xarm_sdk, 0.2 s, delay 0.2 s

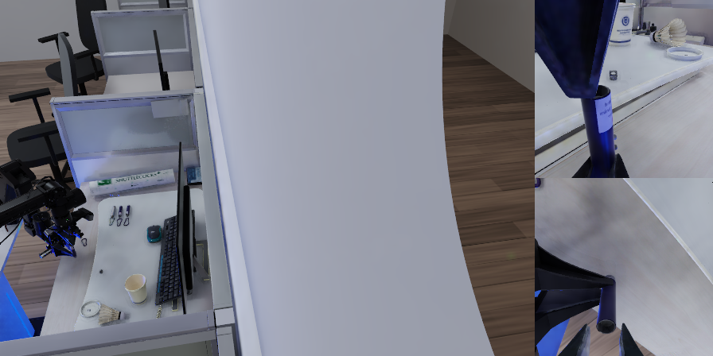R 335 -19 133, -2 -1 -100, 73 -69 -1, 20. L 327 -14 70, 71 -70 -8, -70 -72 2, 11. Camera 874 -1278 1305, 13 79 -60, 99 -16 0
right.set_servo_cartesian([335.5, -19.1, 133.5, -179.6, 1.0, 46.6])
right.set_gripper_position(192)
left.set_servo_cartesian([327.2, -14.5, 70.3, 165.8, -85.6, -30.1])
left.set_gripper_position(112)

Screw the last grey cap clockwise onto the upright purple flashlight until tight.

right.set_servo_cartesian([344.6, -27.0, 147.6, -179.7, 0.7, 46.8])
right.set_gripper_position(146)
left.set_servo_cartesian([327.0, -14.5, 70.5, 166.5, -85.6, -30.8])
left.set_gripper_position(0)
